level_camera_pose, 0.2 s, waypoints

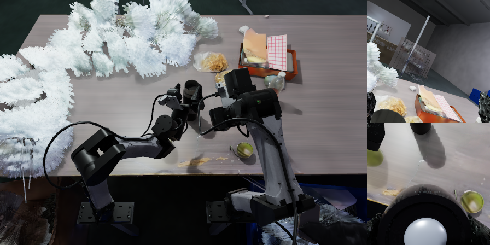R 136 605 402, -13 90 42, 96 1 28, 69. L 23 601 541, 29 -33 90, 81 -42 -41, 93. Camera 912, 1 84 54, 100 -1 0
R534651351487590542596501528069 L506650385529467590581458459093

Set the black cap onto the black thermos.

R534651351488591541596501527028 L508669388510489599590458486094
